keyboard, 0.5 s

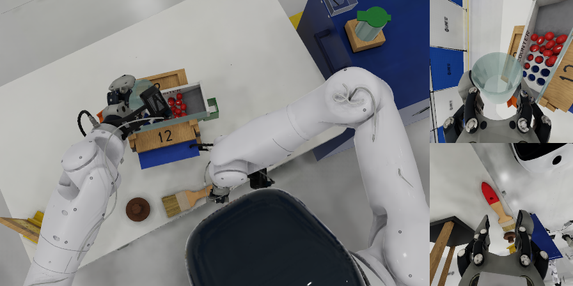R 4 1235 124, -13 98 -18, 2 -17 -98, 55. L -181 976 316, 21 57 79, 40 69 -60, 75. Camera 1299, 0 98 20, 100 0 0

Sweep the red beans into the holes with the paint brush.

R> d4 r1 w12 i9 q18 l1 x1 L> d1 x40
